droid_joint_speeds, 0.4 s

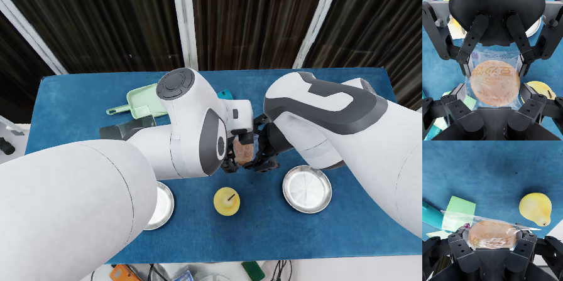R joints -19 4 26 -143 55 136 6, 442 -92 129, -2 60 -80, -100 -3 0, 70. L joints -35 8 3 -136 -36 150 42, 444 -62 137, 0 -34 -94, -100 -3 1, 85. Camera 175 -14 851, 38 2 -92, 0 -100 -2

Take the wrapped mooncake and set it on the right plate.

[-0.02, -0.01, -0.02, -0.02, -0.01, -0.01, -0.04, 0.18, 0.08, 0.01, 0.12, 0.24, 0.52, -0.32, -0.04, 0.00]
